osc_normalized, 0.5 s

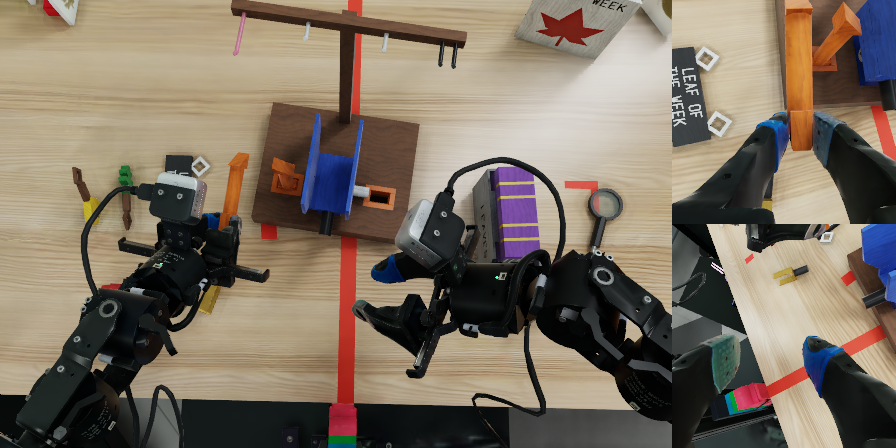R 205 -23 194, 9 81 -58, 82 -39 -42, 38. L 291 131 99, 64 -31 -71, -22 -95 21, 14. Camera 132 7 822, 22 0 -98, 1 -100 0

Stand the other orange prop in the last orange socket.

[0.004, -0.005, 0.003, -0.002, -0.003, 0.000, 0.17, -0.267, -0.243, 0.157, -0.478, -0.486, -0.459, 1.00]
